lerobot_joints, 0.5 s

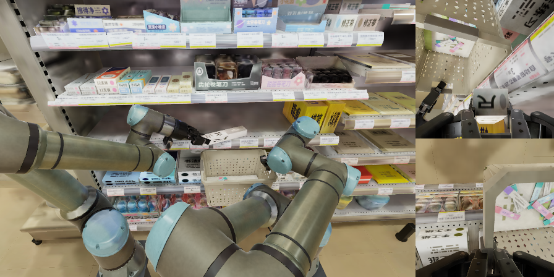R joints 45 -147 149 -106 -69 -40, 296 -273 727, 40 11 -91, 0 99 13, 4. L joints 45 -104 141 -182 -110 14, 360 1 845, 30 -78 -55, 93 36 0, 37. Camera -329 15 1316, 83 -3 -56, -4 -100 -1
{"right_j1.pos": 45.1, "right_j2.pos": -147.4, "right_j3.pos": 149.4, "right_j4.pos": -105.6, "right_j5.pos": -68.7, "right_j6.pos": -40.1, "right_grip.pos": 5, "left_j1.pos": 45.3, "left_j2.pos": -104.5, "left_j3.pos": 141.1, "left_j4.pos": -181.6, "left_j5.pos": -110.4, "left_j6.pos": 13.9, "left_grip.pos": 42}

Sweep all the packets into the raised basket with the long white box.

{"right_j1.pos": 53.0, "right_j2.pos": -148.3, "right_j3.pos": 151.1, "right_j4.pos": -109.2, "right_j5.pos": -70.9, "right_j6.pos": -31.8, "right_grip.pos": 1, "left_j1.pos": 43.8, "left_j2.pos": -107.3, "left_j3.pos": 143.2, "left_j4.pos": -182.5, "left_j5.pos": -102.2, "left_j6.pos": 8.1, "left_grip.pos": 0}
